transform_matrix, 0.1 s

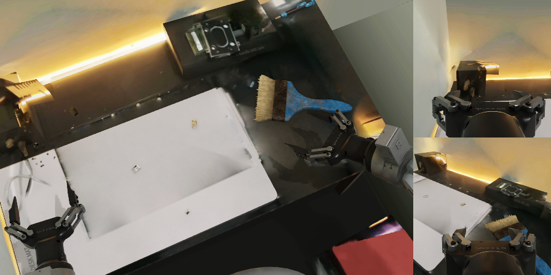R 440 -316 101, 76 39 -52, 49 -87 6, 82. L 547 204 115, 96 -14 -25, -14 -99 1, 102. Camera 158 33 1090, 33 -16 -93, -44 -90 0
right matrix: 0.431 0.492 0.757 0.440 0.303 -0.869 0.392 -0.316 0.850 0.061 -0.524 0.101; gripper: 0.082
left matrix: 0.249 -0.142 0.958 0.547 -0.029 -0.990 -0.139 0.204 0.968 0.007 -0.250 0.115; gripper: 0.102

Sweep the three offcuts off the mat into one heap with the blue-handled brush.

right matrix: 0.456 0.569 0.684 0.445 0.378 -0.820 0.430 -0.347 0.806 0.062 -0.589 0.097; gripper: 0.076
